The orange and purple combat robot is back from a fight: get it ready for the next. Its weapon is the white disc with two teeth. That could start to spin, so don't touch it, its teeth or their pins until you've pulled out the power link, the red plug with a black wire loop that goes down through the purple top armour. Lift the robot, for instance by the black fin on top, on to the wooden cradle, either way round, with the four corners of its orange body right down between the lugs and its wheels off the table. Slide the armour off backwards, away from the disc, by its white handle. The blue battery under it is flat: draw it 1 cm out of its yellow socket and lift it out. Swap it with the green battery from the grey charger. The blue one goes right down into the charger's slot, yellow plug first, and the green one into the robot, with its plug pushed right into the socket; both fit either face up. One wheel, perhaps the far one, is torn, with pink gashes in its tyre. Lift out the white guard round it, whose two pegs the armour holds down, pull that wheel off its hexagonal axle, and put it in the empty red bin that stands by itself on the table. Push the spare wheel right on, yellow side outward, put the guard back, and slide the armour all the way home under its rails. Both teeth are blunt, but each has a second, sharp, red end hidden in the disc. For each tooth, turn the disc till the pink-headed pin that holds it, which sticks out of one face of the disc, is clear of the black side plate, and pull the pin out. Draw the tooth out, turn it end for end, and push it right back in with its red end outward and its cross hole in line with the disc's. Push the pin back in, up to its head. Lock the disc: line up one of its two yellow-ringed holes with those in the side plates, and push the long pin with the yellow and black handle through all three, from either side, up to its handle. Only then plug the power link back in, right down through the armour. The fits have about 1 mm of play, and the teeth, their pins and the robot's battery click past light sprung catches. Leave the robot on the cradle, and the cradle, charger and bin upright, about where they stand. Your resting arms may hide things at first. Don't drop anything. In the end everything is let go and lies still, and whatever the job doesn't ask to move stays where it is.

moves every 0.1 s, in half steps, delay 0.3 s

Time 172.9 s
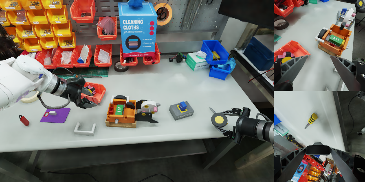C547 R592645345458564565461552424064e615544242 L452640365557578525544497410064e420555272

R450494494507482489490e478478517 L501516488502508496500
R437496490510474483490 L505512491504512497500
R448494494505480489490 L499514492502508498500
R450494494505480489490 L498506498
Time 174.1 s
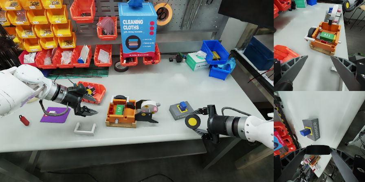C547 R560643341450567555514569429064e607537249 L455644360564575519528501404064e418559273

R450494494509480491490
R437498490512474485490
R448496494509480491490e478488517
R449496490507478491490e475488519
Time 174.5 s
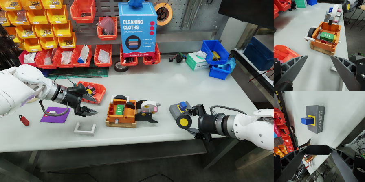C547 R551643340448568551530571437064e605535252 L455644360564575519528501404064e418559273

R439498490512472485490
R450496494509480491490
R451498492509480493490
R439498490512472487490
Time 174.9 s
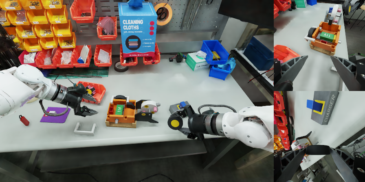C547 R539642339445569548547572449064e601534255 L455644360564575519528501404064e418559273

R451496492509478491490e465484520
R450496494511480491490e459484521
R439500490514474488490
R451498490509478493490
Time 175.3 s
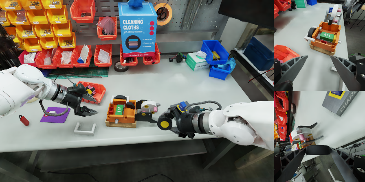C547 R529642337442569544558572462064e597532260 L455644360564575519528501404064e418559273

R451498492509478493490
R438498492513474490490e443484523
R450496494511480493490e444482515
R454500494511478491490
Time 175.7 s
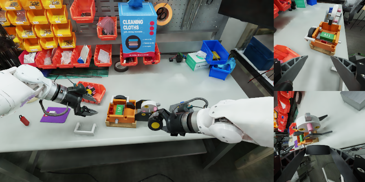C547 R519642336441570540567570477064e589530264 L455644360564575519528501404064e418559273

R442500493513472490490
R452498494511480493490
R452498494511480493490e438486509
R438498492515472492490e418486508
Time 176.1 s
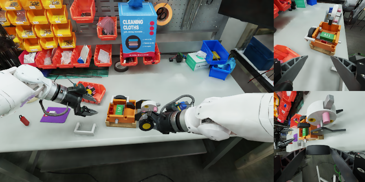C547 R508641334438570535574567496064e579528267 L455644360564575519528501404064e418559273

R455500492511478491490
R454500494511480493490
R446500495513476494490
R450498494511480495490e426494497
